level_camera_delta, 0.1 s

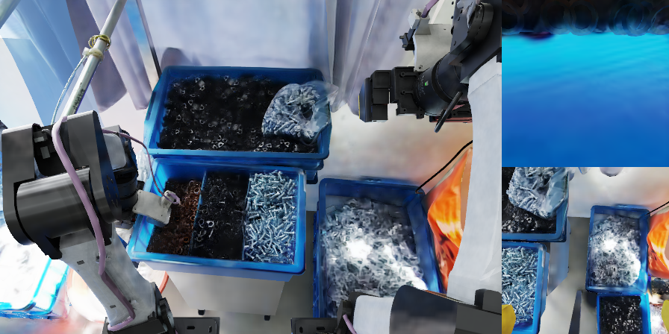R 230 386 358, 2 87 48, 100 -2 0, 94. L -281 727 341, -22 97 -5, -6 -6 -100, 12. Camera 710, 0 83 55, 100 0 0

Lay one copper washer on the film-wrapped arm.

R500500500 L502502498499500498495
